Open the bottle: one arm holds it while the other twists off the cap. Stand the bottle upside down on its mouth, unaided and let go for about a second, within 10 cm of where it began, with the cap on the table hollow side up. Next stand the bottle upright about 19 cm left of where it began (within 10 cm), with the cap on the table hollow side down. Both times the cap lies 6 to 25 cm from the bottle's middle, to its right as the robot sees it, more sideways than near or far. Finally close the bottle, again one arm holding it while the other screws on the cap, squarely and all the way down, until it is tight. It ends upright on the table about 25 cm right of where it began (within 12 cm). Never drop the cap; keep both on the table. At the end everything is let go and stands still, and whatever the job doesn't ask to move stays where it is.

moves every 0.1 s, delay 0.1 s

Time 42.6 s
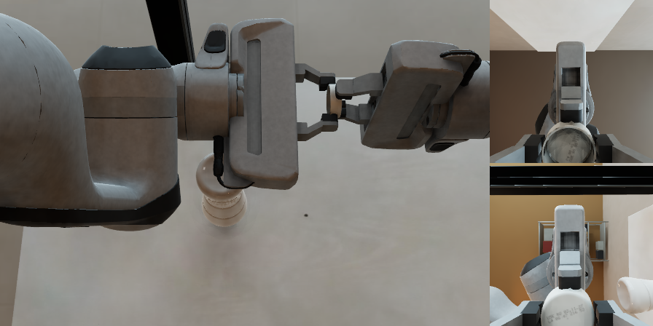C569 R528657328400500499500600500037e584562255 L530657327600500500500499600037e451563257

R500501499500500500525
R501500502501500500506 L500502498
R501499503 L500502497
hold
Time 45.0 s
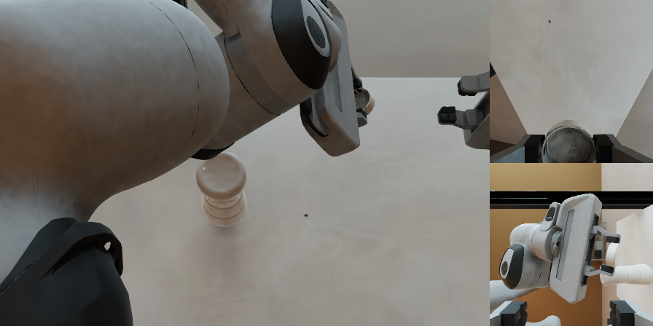C569 R562658327400500499500600500062e595566255 L540678335558580485500518598037e467567259

R506499501 L504535507504501516490
R504500501 L502525504503501511490
R504500500 L503524505503501512490
R504499500 L501528506504501514490
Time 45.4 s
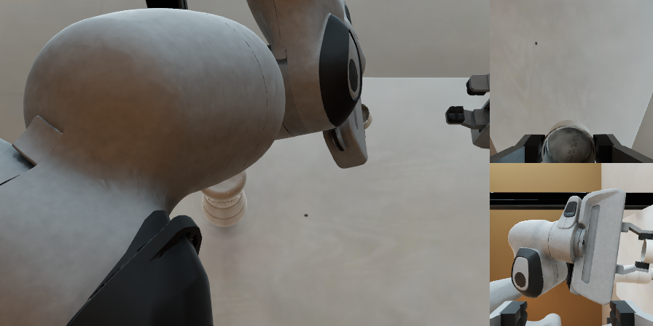C569 R564658328400500499500600500062e596566255 L542690337540591488499513599037e475573262

R504499500 L503526504504501512490
R504499501 L505527504504501511490
R504500500 L500528506504501514490
R503500500 L501525505504500512490
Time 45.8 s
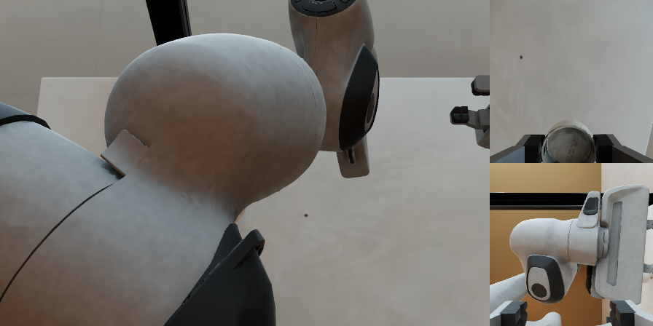C569 R565658328400500499500600500062e596566255 L542702338523597493499507600037e483579263

L505527503504500510490
R500499501 L501528504504501511490
L501527505503501511490
L504524503502500506490
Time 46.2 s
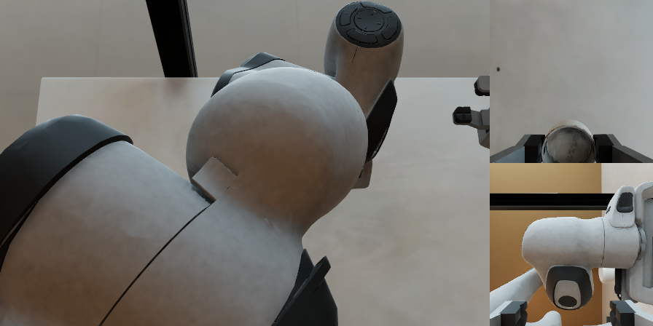C569 R566658328400500499500600500062e597566255 L543714339506600498500502600037e492588264

L501518503501500503490
L498518503
L501517502501500502490
L502512501
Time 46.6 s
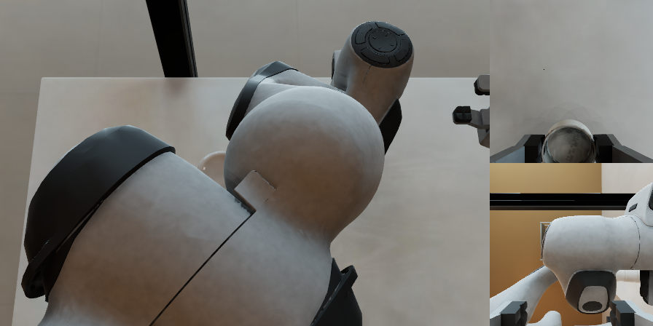C569 R566657328400500499500600500062e597566255 L543722340501600499500501600037e496594265

L501507501
L501506501
L500507501
L501509501
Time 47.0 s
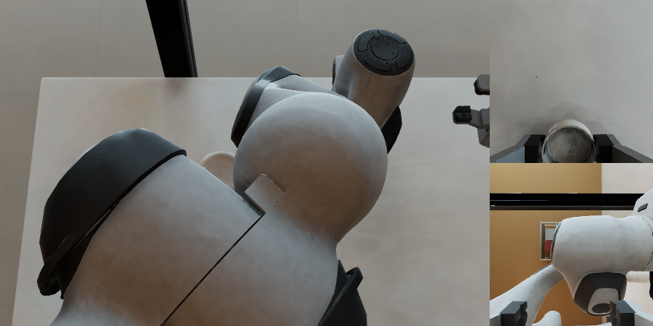C569 R566657328400500499500600500062e597566255 L543725340500600500500500600037e498597265

L501508501
L502506501
L501506501
L501505501
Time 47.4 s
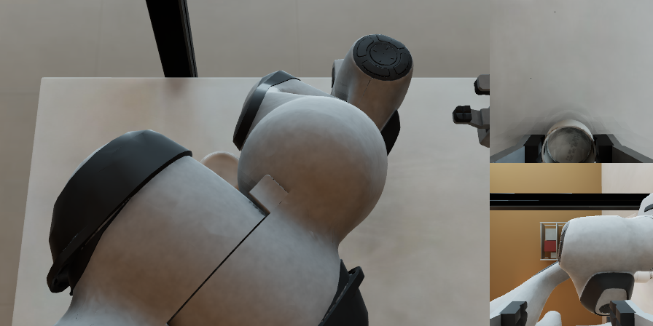C569 R566657328400500499500600500062e597566255 L543727340500600500500500600037e498599266

L500505500
L500505500
L500505500
L500504500
L500504500
L500504500
L500504500
L500502500
L500499500
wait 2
L500499499500500500514
L500499499500500500508
L500499499500500500508
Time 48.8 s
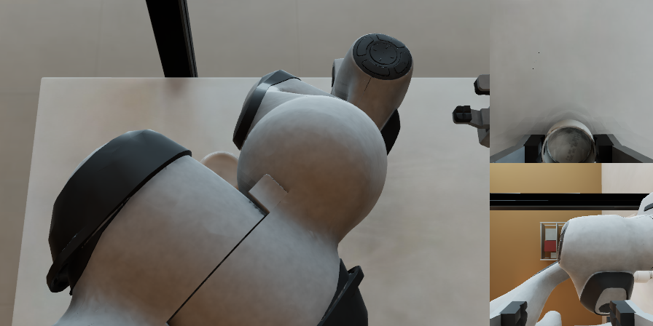C569 R566657328400500499500600500062e597566255 L543727340500600500500500600040e498599266

hold
L500493500
L500486500
L500479500500500501517
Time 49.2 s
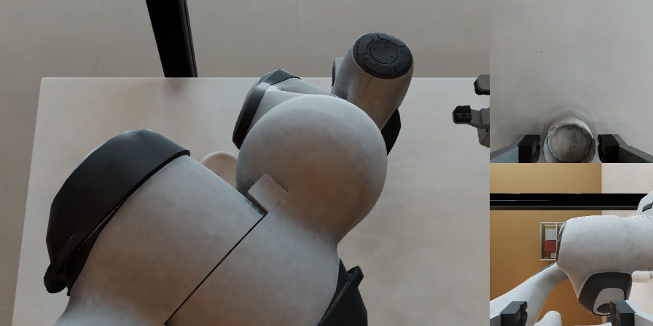C569 R566657328400500499500600500062e597566255 L543725340500600500500500600045e498597265

L499477499500500501517
L500483499500499501509
L499489499
L499497500
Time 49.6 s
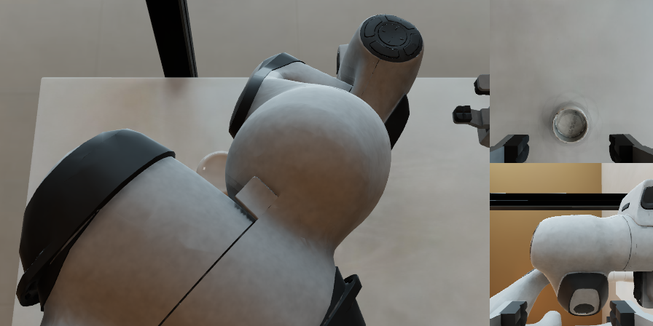C569 R566657328400500499500600500062e597566255 L543717340500600500499500600061e496592263

L499500500
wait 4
L500508501
L500515501
L501519501
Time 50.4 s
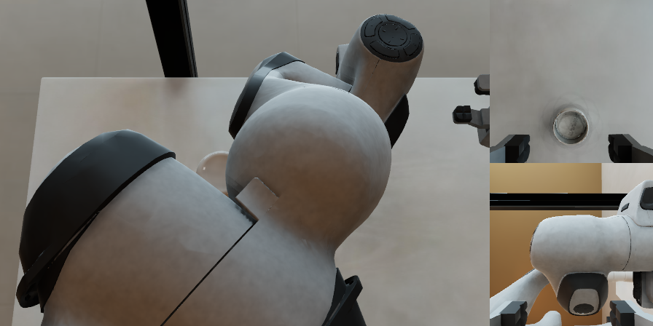C569 R566657328400500499500600500062e597566255 L543718340499600500499500600061e497592263

L502511501
L502506501
L500507501
L500510500
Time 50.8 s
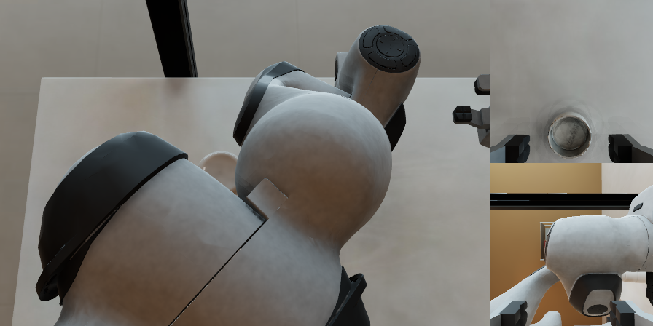C569 R566657328400500499500600500062e597566255 L543723340499600500499500600061e498596264

L501509501
L502507501
L501508501
L501508501
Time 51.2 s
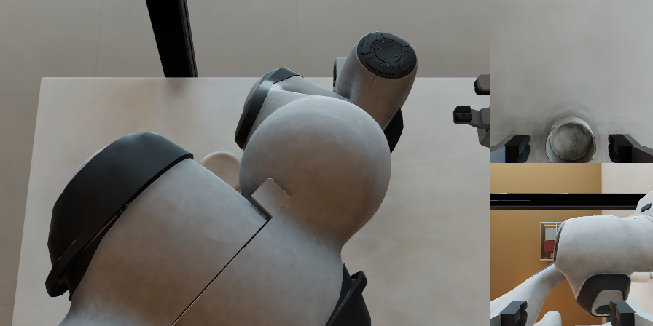C569 R566657328400500499500600500062e597566255 L543726340499600500499500600061e498598265

L501505501
hold
hold
hold
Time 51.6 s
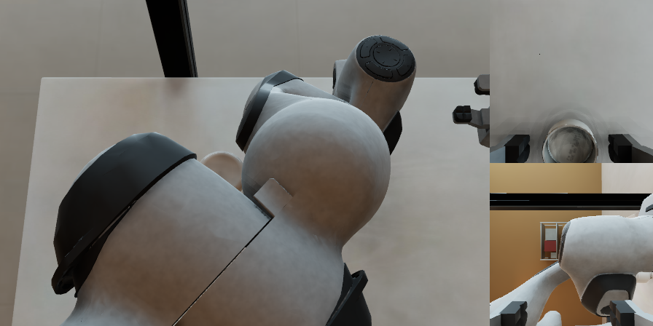C569 R566657328400500499500600500062e597566255 L543728340499600500499500600061e499599266

hold
hold
hold
L500500500500501500460
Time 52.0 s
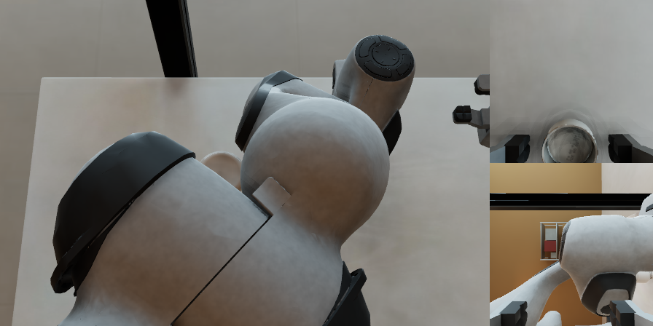C569 R566657328400500499500600500062e597566255 L543728340499600500499500600061e499599266

L500500501500500500460
L500500500500500500460
L500500500500500500464
L500500500500500500464
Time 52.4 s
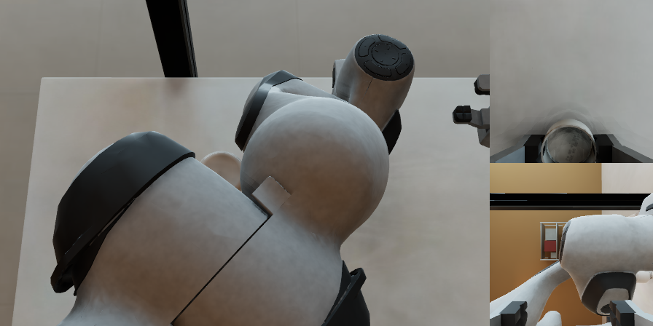C569 R566657328400500499500600500062e597566255 L543728340500600500500500600037e499599266

L499500500500500500464
L499492500
L500485500
L499471499499500498490
L498465498498500496490
